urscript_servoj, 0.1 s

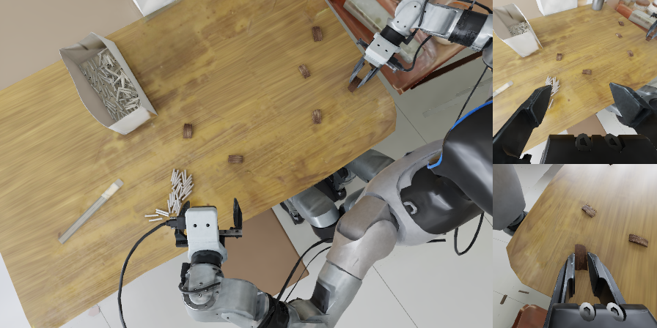R joints -73 -62 73 12 48 -5 75, 256 -74 33, -28 69 -67, 93 37 -1, 16. L joints 57 70 90 -4 -47 42 -81, 164 353 144, 70 -39 -60, -47 -88 2, 82. Camera 116 299 742, 14 -7 -99, -50 -87 -1
servoj([-1.2730, -1.0834, 1.2762, 0.2031, 0.8349, -0.0956, 1.3060]) # right
rq_move(205) # right
servoj([0.9937, 1.2187, 1.5660, -0.0618, -0.8124, 0.7393, -1.4148]) # left
rq_move(0) # left

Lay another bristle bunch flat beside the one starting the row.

servoj([-1.2718, -1.0904, 1.2670, 0.2003, 0.8502, -0.0961, 1.3103]) # right
rq_move(222) # right
